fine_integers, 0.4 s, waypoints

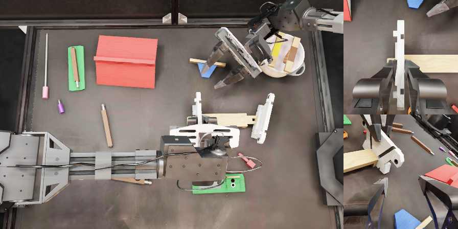R 230 -99 75, -64 72 -28, 58 69 44, 46. L 124 -65 72, 49 2 -87, 1 -100 -2, 10. Camera 4 -1 705, 20 1 -98, -1 -100 -1
22988,-9925,7513,-3557,-19304,-9004,4595,12366,-6459,7180,-30222,-76,-7884,962

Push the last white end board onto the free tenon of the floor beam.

22970,-9912,7508,-3545,-19313,-9005,4540,12366,-6459,7180,-30222,-76,-7884,2420
